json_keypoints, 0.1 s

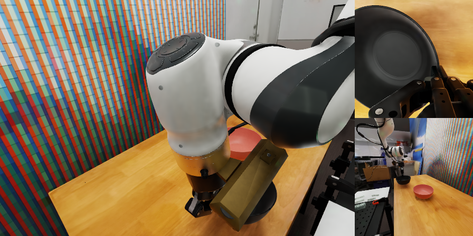R 355 460 98, 2 -25 -97, -6 97 -25, 5. Camera 177 685 454, 71 -55 -44, -64 -76 -8
{"arm": {"points": [352.2, 490.4, 214.4, 355.3, 448.6, 101.3, 353.9, 472.4, 95.1]}}

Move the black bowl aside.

{"arm": {"points": [350.3, 486.3, 220.4, 352.8, 446.1, 106.9, 351.6, 465.4, 101.8]}}
